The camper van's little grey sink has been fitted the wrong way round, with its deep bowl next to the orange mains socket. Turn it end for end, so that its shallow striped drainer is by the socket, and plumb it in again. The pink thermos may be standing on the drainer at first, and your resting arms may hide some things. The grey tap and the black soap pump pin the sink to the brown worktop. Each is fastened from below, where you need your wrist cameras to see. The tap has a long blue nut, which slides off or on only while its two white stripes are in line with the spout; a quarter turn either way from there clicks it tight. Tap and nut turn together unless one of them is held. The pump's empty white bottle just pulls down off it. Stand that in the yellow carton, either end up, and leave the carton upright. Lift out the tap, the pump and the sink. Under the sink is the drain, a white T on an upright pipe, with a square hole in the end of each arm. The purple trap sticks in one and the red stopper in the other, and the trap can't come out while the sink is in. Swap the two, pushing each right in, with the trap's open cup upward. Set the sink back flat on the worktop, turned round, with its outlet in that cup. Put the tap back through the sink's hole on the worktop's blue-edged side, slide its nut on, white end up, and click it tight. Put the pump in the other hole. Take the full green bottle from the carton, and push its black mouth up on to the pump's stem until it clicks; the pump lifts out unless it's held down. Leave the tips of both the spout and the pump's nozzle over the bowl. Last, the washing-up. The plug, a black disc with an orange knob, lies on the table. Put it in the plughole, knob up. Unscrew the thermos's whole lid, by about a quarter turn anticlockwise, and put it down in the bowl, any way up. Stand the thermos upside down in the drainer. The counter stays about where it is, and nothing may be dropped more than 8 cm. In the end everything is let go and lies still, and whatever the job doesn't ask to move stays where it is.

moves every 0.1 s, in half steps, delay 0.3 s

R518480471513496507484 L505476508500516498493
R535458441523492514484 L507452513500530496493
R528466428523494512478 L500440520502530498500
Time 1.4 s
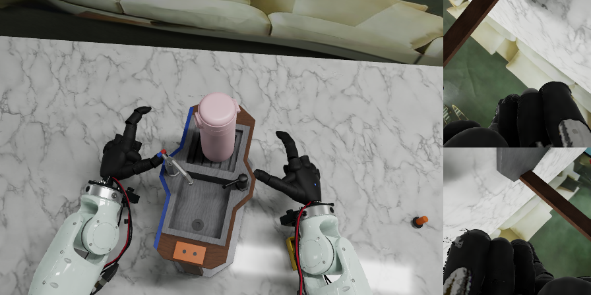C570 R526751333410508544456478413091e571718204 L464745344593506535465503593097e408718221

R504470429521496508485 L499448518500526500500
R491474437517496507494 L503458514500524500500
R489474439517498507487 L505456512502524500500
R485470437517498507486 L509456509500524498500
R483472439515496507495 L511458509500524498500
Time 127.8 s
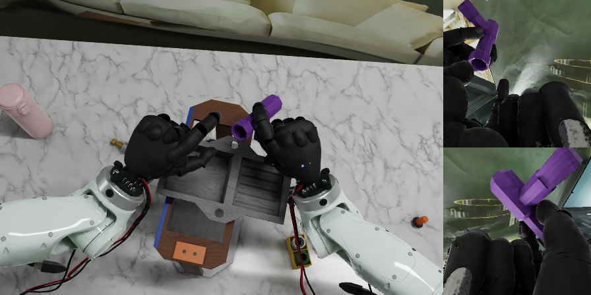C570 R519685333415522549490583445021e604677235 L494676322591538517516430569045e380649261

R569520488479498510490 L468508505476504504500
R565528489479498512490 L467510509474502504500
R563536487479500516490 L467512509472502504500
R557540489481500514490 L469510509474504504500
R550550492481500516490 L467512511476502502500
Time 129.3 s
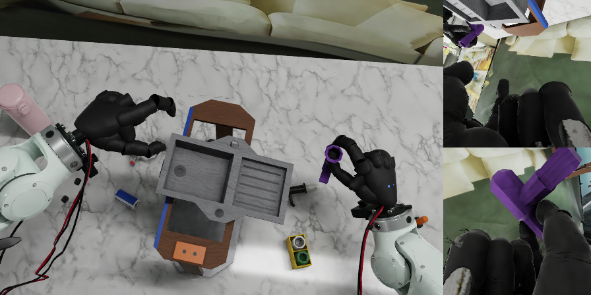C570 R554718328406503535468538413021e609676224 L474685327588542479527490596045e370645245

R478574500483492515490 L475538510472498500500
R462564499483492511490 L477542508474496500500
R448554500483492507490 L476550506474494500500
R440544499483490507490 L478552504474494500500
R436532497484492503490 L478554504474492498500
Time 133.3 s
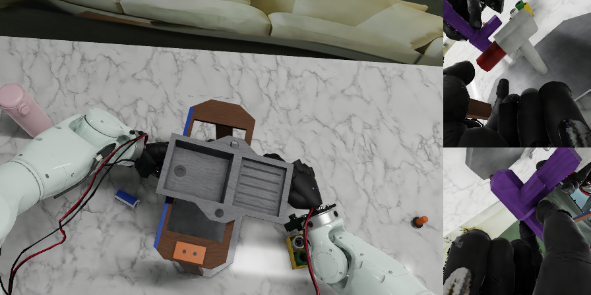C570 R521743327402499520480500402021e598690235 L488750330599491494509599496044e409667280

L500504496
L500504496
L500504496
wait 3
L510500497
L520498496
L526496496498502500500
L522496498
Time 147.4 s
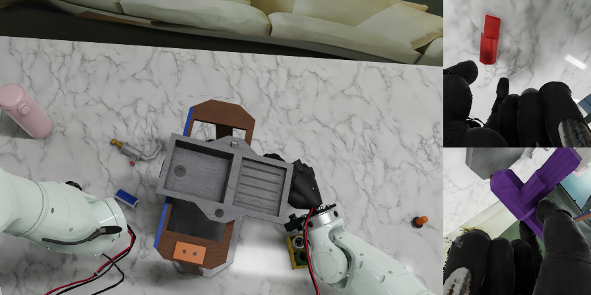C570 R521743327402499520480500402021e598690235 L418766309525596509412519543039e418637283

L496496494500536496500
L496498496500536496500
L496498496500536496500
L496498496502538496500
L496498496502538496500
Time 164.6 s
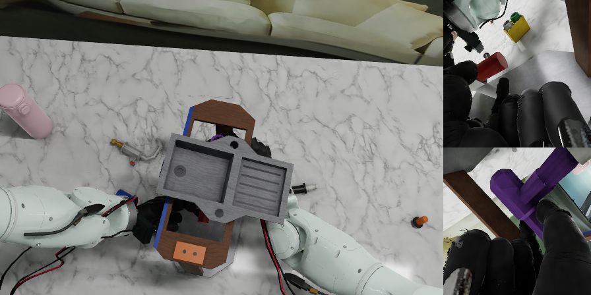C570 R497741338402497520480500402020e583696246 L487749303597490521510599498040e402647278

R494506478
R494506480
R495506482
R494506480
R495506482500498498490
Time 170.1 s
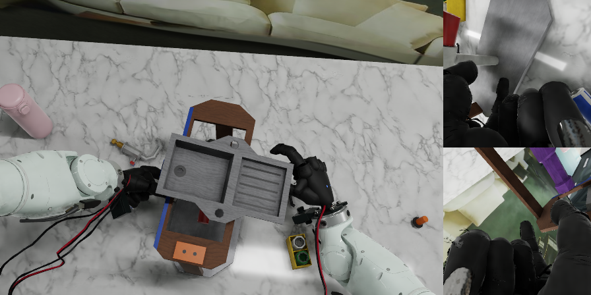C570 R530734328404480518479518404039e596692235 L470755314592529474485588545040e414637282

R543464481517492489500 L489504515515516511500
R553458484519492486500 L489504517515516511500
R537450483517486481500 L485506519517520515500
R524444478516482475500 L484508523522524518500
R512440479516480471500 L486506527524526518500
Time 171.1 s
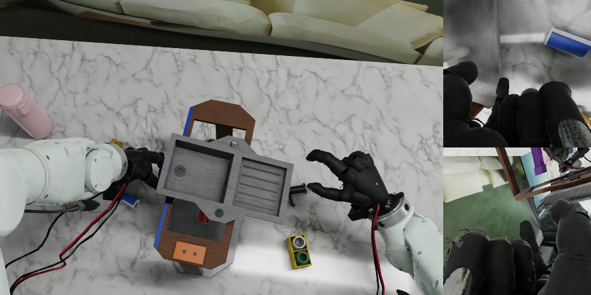C570 R543715318401509491512544411039e608676228 L463759324569560459486566574040e425634283

R465460489510474473500 L484508525522526518500
R463462489512474473500 L484508523522526520500
R459468491512472475495 L484510521522526520500
R455472494512472475495 L484510521522526518500
R470482498507484485500 L482510522522526518500
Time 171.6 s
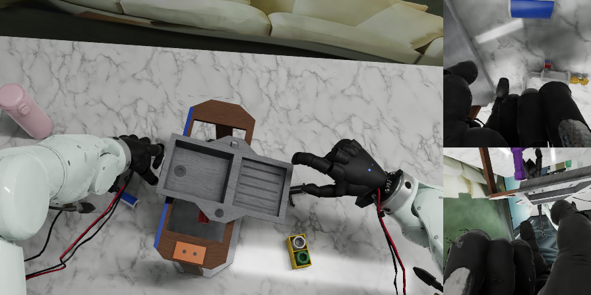C570 R535706314411534470544543421039e610669229 L458761331547579460496548588040e433633284

R490490501504494498500 L482510522522526520500
L482510522522526520500
Re500486506 L483512519522528518500
Re500484506 L481512520522526518500
L481512520522526520500
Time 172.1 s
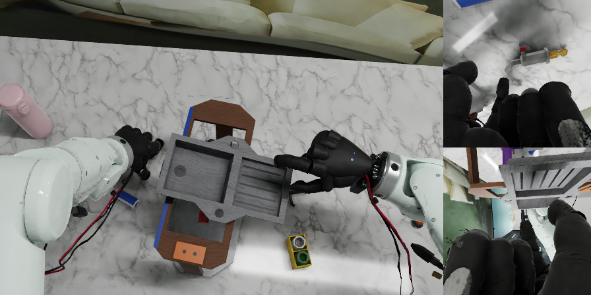C570 R529702313420545461558542430036e609666233 L453763337523592469511529595040e440635284

L481512520522526520500
L481512520522526518500e512524503
L479514518520526519500e508526503
L479514520520526519500
L483512517520524519500
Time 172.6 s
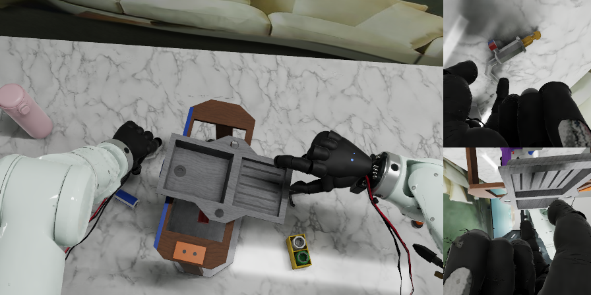C570 R529702313420545461558542430036e609665234 L448765343501599486530513595040e446640284

L485512513517520515500
L489512509513516511500
L492508505507510507500
Re500486504 L496506504504508506500
Re500486504 L497504508509510507500
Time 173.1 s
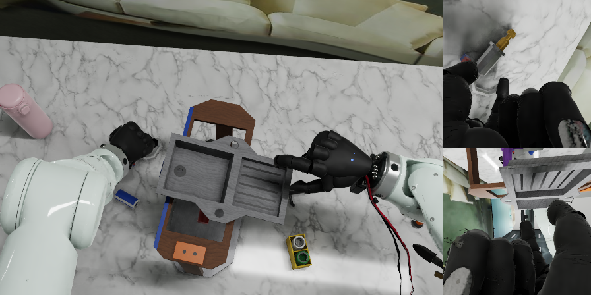C570 R529702313420545461558542430036e609664234 L443767348486599504546503589040e448646285

L495506508509512509500
L494508506509512507500
L494506506508510505500
L496506502502506504500
hold
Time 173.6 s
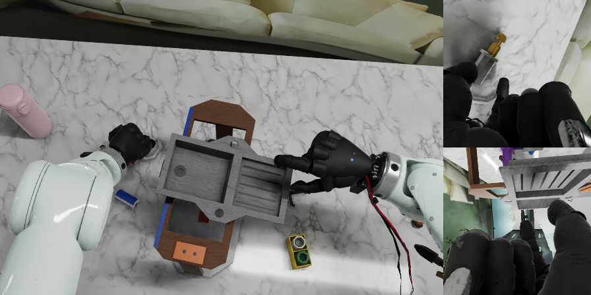C570 R529702313420545461558542430036e609663235 L442768350480597512554500584040e449649285

hold
hold
hold
hold
Re499472512
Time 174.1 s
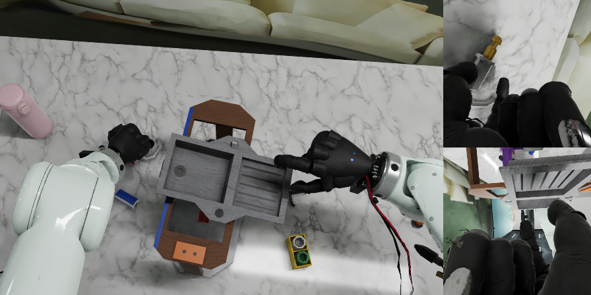C570 R529702313420545461558542430036e608661236 L441769351479597514556500583040e449651285

Re494446525
Re490432531
Re485432533
R502504498e479436534
R502504498e475438534
R502504498e471442536
R502504498e465444537
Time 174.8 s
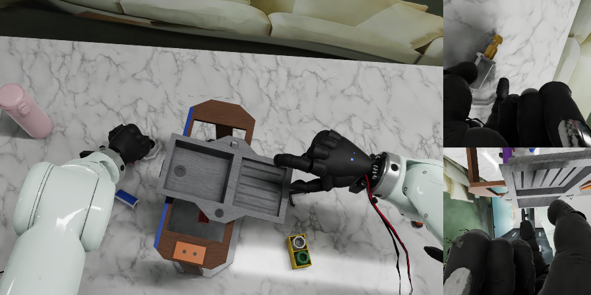C570 R529702314419544461557543430036e605649243 L441769351479597514556500583040e449651285

R502504498e461448537
R502506498e457452538
R502506496
R504506496
hold
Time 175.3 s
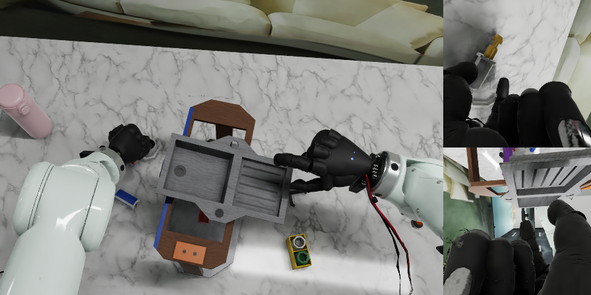C570 R529701314419544461557543430036e598638251 L441769351479597514556500583040e449651285

hold
hold
R482496495503490492500
R463492493507480481500
R454490496510474479500
R454492498513474481500e487492511
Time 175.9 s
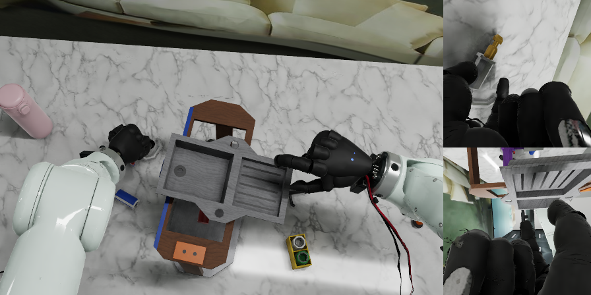C570 R529702313422547460560541432036e594634254 L441769351479597514556500583040e449651285

R456498498513476481500e487498511
R456498500513476483500
R456506498512474479500
R458506501512476479500
R474504502507486489500
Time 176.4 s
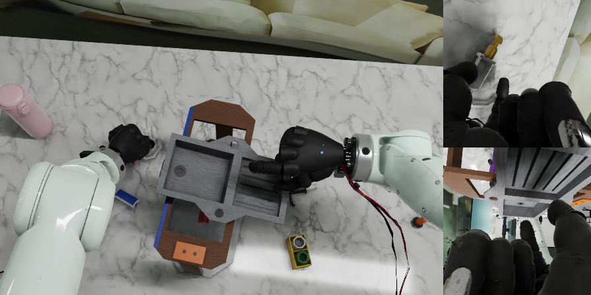C570 R518702312442564450580534451036e589631257 L441769351479597514556500583040e449651285

R482504501503490492500
R486508499503490490500
R480508498505488490500e485498509
R482506499505488490500
R486502499504494494500
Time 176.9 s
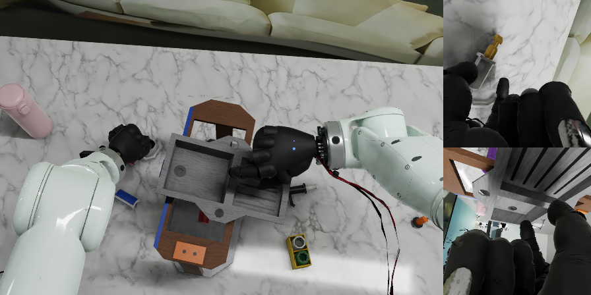C570 R511704311458574447590526465036e582628262 L441769351479597514556500583040e449651285

R488506499502494494500
R488506499504492494500
R488504499504492494500
R488504499501492492500
R486506499503490490500
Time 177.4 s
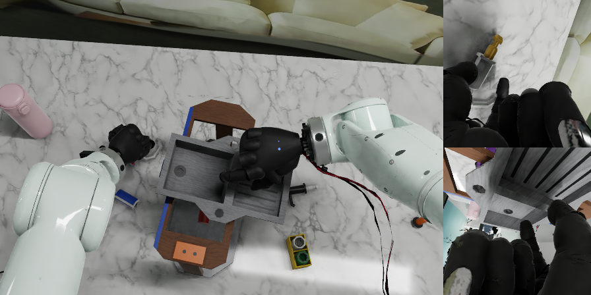C570 R508705311467578447594521473036e578627264 L441769351479597514556500583040e449651285

R486504501504492494500
R494500500
hold
hold
hold
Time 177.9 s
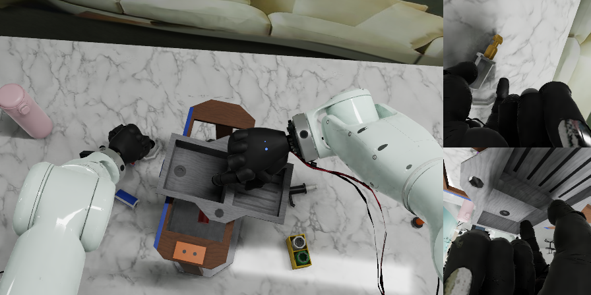C570 R505706311475581447596517479036e574627266 L441769351479597514556500583040e449651285

R498514502
R496524504502500500500
R496528504
R496522502502500500500
R498514502
R498514500
R496514502
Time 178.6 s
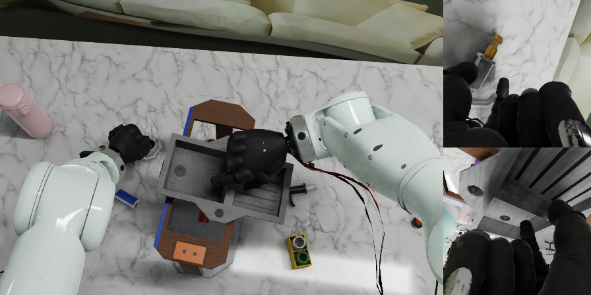C570 R505710312475582448596517479036e574629267 L441769351479597514556500583040e449651285

R496518500
R496518500
R498514500
R498508500500500498465
R500508498500500498465
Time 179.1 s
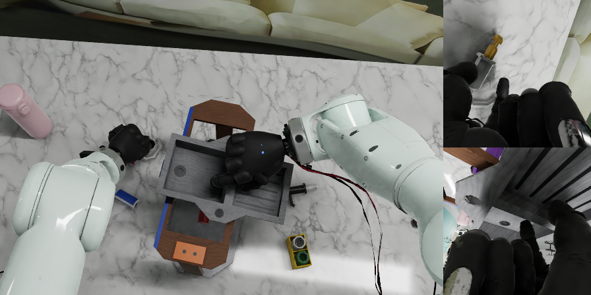C570 R504713312475582448596517479036e573630268 L441769351479597514556500583040e449651285

R500510498502498498474
R500510498500498498475
R502510498500500498476
R502510498500500498476
R502510498
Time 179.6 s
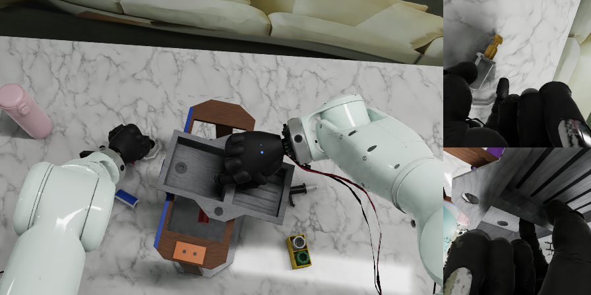C570 R504712312475582448596517480027e573631268 L441769351479597514556500583040e449651285

R502510498
R502510498
R502508498
R502510498
R502510498
R502510498
R502510498
R504508498498504496490
R508506497498510496490
R508506495498506496490
R508506495500502496481
R504506498500500498485
R502504498500500498485
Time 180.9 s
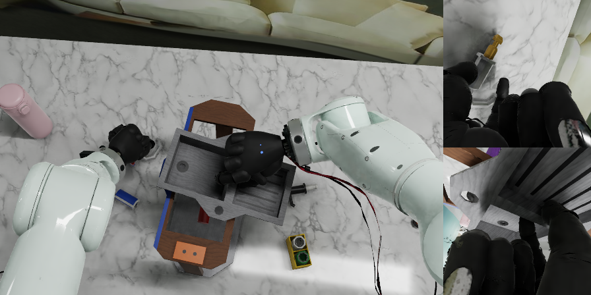C570 R504713312473581449596516476018e574630267 L441769351479597514556500583040e449651285

R502504498500500500485
R502504498
R502504500
R502506500
R502506500
R502504500
R502504498
R502506498
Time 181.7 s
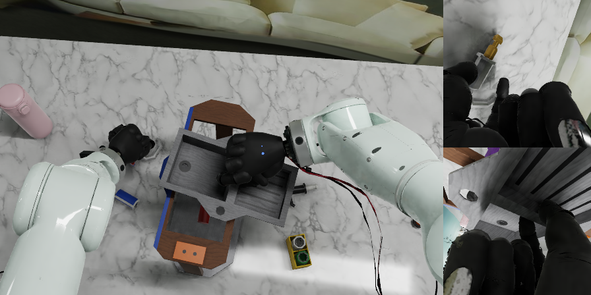C570 R505713312473582449596516476018e574630267 L441769351479597514556500583040e449651285

R502506500
R502504500
R502504498
R502506498
R502506500
R502504500
R502504498
R502506498
R502506500
R502504500
R502504498
R502506498
R502506500
R502504500
R502504498
R502506498
R502506500
R502500500
R504496498
R504498498
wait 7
R498472502
R496444502
R496432504
R498434502
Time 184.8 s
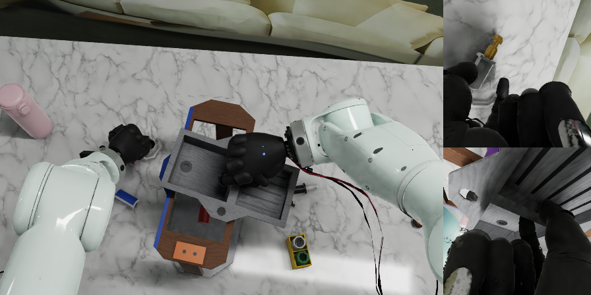C570 R505711312474581448596515476018e575628266 L441769351479597514556500583040e449651285

R498462502
R498484502e490486499
Re490494503
hold
hold
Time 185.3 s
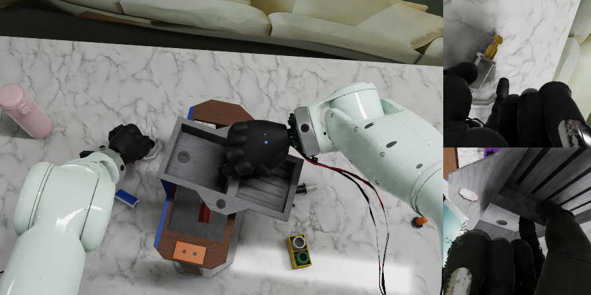C570 R505700312473582449596516476018e575622263 L441769351479597514556500583040e449651285

hold
R492500501498516498490
R486502501496532496490
R488500497496538496490
R488498497496538496490
R488498495496536496490
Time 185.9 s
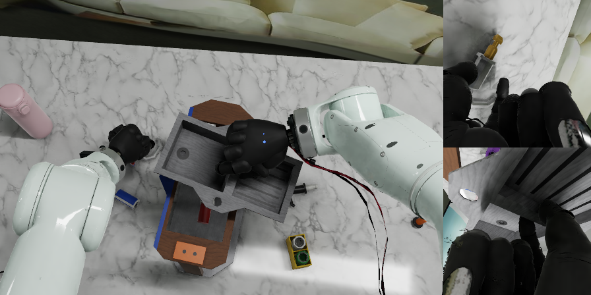C570 R503700313469581451592514464018e575619261 L441769351479597514556500583040e449651285

R488498495496536496490
R488498497496538496490
R488498497496536498490
R488498495496536498490
R488500495496538496490
